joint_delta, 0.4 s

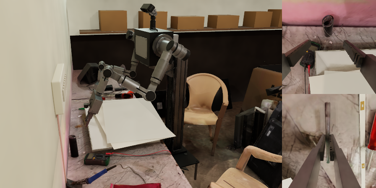R joints 108 -98 -75 -92 -15 99 15, 439 -353 44, 14 -9 -99, -53 -85 1, 7. L joints -121 -82 108 -95 -13 96 -11, 663 380 211, 42 -6 -90, -15 -99 0, 62. Torso joints 666. Base. Camera 858 1668 843, -36 -87 -34, -93 38 0

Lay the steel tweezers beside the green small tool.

R678556488748547438374493 L500500500500500500500501 B500500500
